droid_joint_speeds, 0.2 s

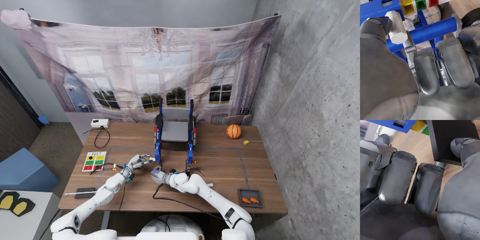R joints -31 -31 -48 -121 -124 50 10, 501 80 116, 88 -2 -48, -2 -100 0, 6, tips -49 -149 230, -47 -162 229, -25 -138 135, -4 -141 131, 14 -147 123. L joints 36 62 58 -89 -61 -24 -7, 549 136 172, -1 -100 -1, 88 0 -47, 16, tips -58 150 218, -59 178 220, -30 148 124, -9 149 120, 11 155 112. Camera -74 -9 1244, 67 -3 -74, -1 -100 3

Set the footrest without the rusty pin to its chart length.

[-0.09, 0.24, 0.00, 0.02, 0.03, 0.06, 0.43, 1.00, 0.000, 0.000, 0.000, 0.000, 0.000, 0.000, 0.000, 0.000, 0.000, 0.000, 0.000, 0.000, 0.000, 0.000, 0.000, -0.14, -0.08, -0.01, 0.37, -0.11, -0.01, -0.55, 1.00, 0.000, 0.000, 0.000, 0.000, 0.000, 0.000, 0.000, 0.000, 0.000, 0.000, 0.000, 0.000, 0.000, 0.000, 0.000]
